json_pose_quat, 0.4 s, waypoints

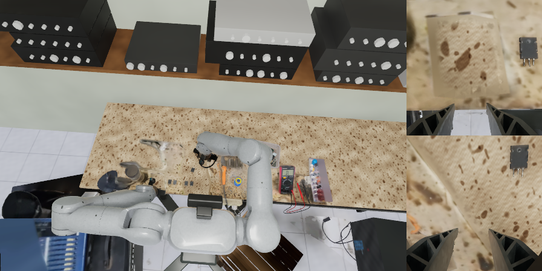R 427 7 64, 4 1 -100, 31 95 2, 28. L 223 276 38, 34 0 -94, 0 -100 0, 28. Camera -89 15 1324, 48 1 -88, 6 -100 2
{"right": {"position": [0.427, 0.007, 0.064], "rotation": [0.020, 0.159, 0.987, 0.007], "gripper": 0.028}, "left": {"position": [0.223, 0.276, 0.038], "rotation": [0.000, -0.985, 0.001, -0.174], "gripper": 0.028}}

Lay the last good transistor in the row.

{"right": {"position": [0.378, 0.078, 0.052], "rotation": [0.001, 0.136, 0.991, 0.003]}, "left": {"position": [0.224, 0.276, 0.039], "rotation": [-0.001, -0.985, 0.003, -0.174]}}
